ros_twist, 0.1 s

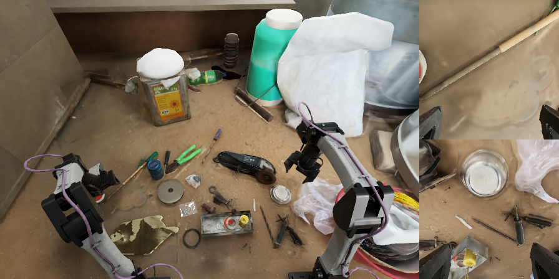R 340 -282 201, -8 8 -99, -71 -70 0, 65. L 374 510 86, 25 -23 -94, 39 -86 31, 79. Camera -61 72 916, 64 -2 -77, -3 -100 -1

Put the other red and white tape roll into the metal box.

right_twist: {linear: {x: 0.000, y: 0.000, z: 0.000}, angular: {x: 0.00, y: 0.00, z: 0.00}}
right_gripper: {position: 0.065}
left_twist: {linear: {x: 0.007, y: 0.100, z: -0.022}, angular: {x: 0.30, y: 0.10, z: -0.06}}
left_gripper: {position: 0.080}
